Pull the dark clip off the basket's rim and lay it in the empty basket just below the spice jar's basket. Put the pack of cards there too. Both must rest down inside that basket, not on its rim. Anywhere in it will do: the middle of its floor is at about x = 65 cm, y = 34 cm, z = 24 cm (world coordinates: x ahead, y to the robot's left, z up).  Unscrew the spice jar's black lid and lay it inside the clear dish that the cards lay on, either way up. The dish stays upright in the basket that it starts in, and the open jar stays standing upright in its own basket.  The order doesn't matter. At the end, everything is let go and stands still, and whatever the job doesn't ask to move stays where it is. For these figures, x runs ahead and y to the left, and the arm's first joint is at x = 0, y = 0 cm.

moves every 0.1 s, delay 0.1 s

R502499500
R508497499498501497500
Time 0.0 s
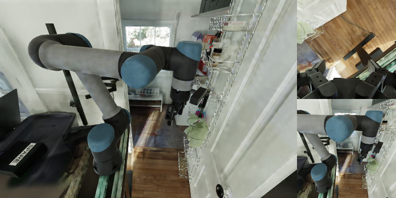C533 R530594346498600501438500421085

R517493499496503494500
R526489499494505490500
R533484500493506487500
R540479502493507483500
R546472505493508480500
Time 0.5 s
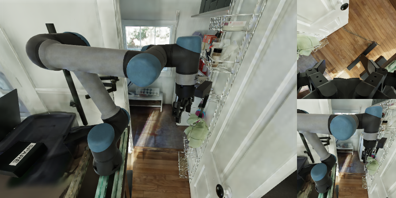C533 R540589346512599493434503425085

R551466509494509477500
R553459514496510474500
R552453519498511472500
R550446525501511469500
R546441530504511468500
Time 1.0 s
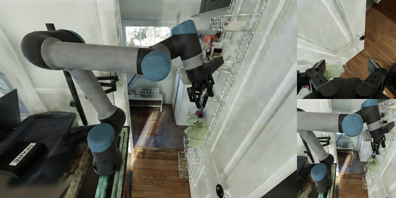C533 R564571351547586481428525435085

R540437535508510467500
R533434538512509467500
R526433541514508467500
R518433542517507467500
R510436542519505469500
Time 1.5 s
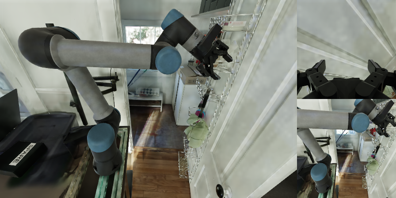C533 R579544365580557481442565451085

R502439539521503471500
R496444536521502474500
R492450533520501476500
R489457529519500479500
R489465524517499482500
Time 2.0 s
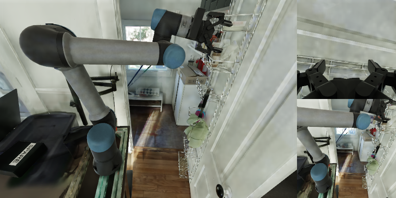C533 R580514384598517489481596482085

R489472518515498486500
R491480513511498490500
R494489508506499494500
R498496504502500498500
hold
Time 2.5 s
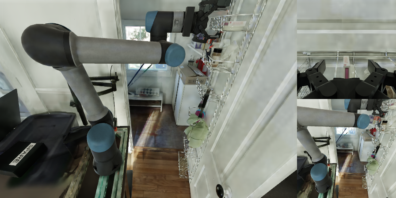C533 R576503391600500493500600499085

hold
hold
hold
R504501503500500500490
R508501505500500500490
R510501507500500500480
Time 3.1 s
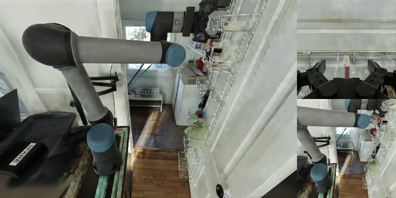C533 R577503392600500493500600499080

R510500507500500500489
R510500508500501500480
R510500508500501500490
R510500507500501500480
R510500507500500500489
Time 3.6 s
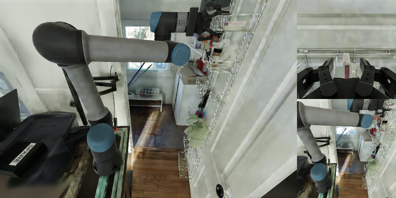C533 R581503395600500492500600499054

R507500504500500500490
R507500504500500500493
R507500502500500500493
R508500503500500500493
R507501501
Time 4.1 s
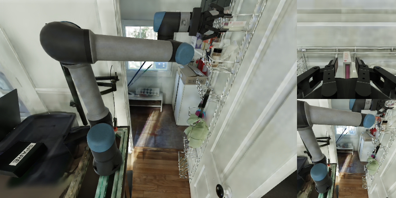C533 R584503397600500492500600499037

R507501501
R508501500
R507500500
R505500499
R505500499
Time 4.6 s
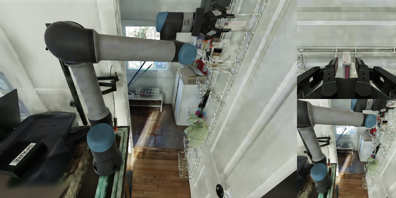C533 R587503397600500492500600499036

R505501499
R506501500
R505501500
R505501499
R504501499
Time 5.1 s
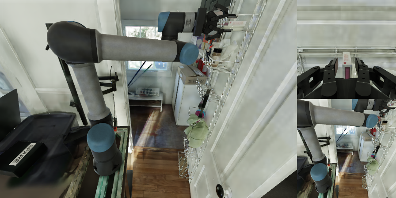C533 R589503397600500492500600499036

R504500499
R503500500
R503500499
R503501499
R504501499
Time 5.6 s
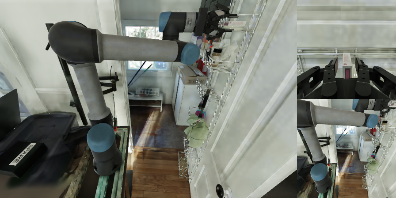C533 R590503397600500492500600499036

R503501500500500500464
R502501500500500500464
R501501500500500500466
R501501500500500501482
R501501500500500501486
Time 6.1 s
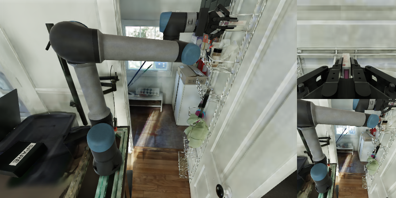C533 R591503397600500492500600499014

R500501500500500500486
R500499499500500499486
R500500500
hold
hold
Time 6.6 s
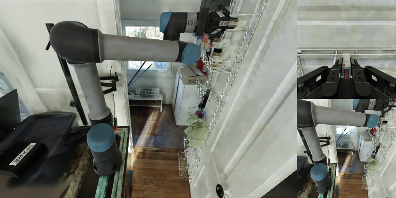C533 R591503396600500492500600499014

hold
R500498500
R500495500
R500495500
R500496500
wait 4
R500499484
R499498452
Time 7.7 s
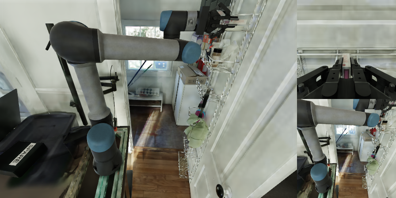C533 R591502396600500492500600499014

R495499425
R492500432
R493501464
R497501491
hold
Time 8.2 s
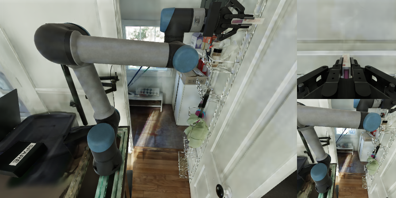C533 R589502374600500492500600499014

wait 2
R498503501499501500490
R493508505496502500490
R487517510491505499490
R479527515487507499490
R471534517484509498490
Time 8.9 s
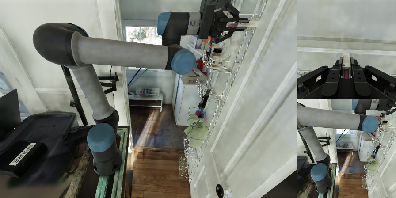C533 R586505376599498488501600492014

R462539517482510499490
R455543515482511500490
R449545512482512501490
R446544508484512502490
R447542504485511503490
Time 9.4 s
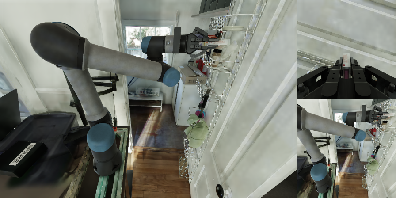C533 R570521382596493474499595469014

R452537501488509504490
R461530499491507504490
R475519499494505502490
R489510499497502501490
R498504500
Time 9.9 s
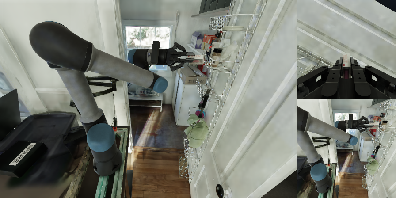C533 R549535383592491462489587453014

R500502500
hold
hold
R505504506
R519512522498497501490
R537525545496493501490
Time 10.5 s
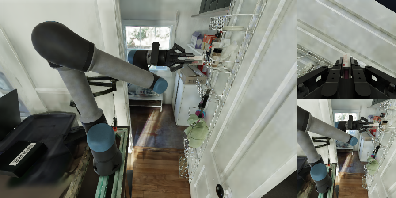C533 R550537384592491463489587452014

R550539564493489501490
R555552576492488500490
R552562578491488500490
R544565572492489500490
R532558558493490500490
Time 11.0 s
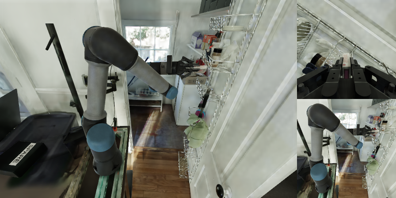C533 R572558413597489479496581441014

R519540538496494500490
R508518518498497500490
R502504506
hold
hold
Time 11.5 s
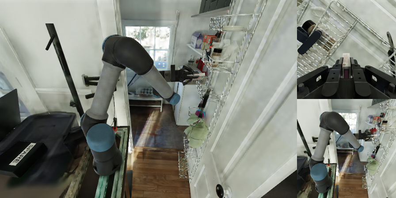C533 R579571426598489487500578437014

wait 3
R506500500
R512500499
R517500499
R517500498
R517501498
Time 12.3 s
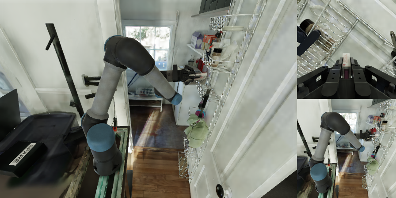C533 R582571425598489487501578437014

R517501498
R517501498
R517501498
R517501498
R518501498
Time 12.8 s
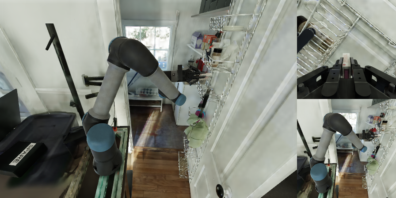C533 R590571425598489487501578437014

R518501498
R517501498
R517503499499500501490
R517504499498500503490
R517505499497500504490
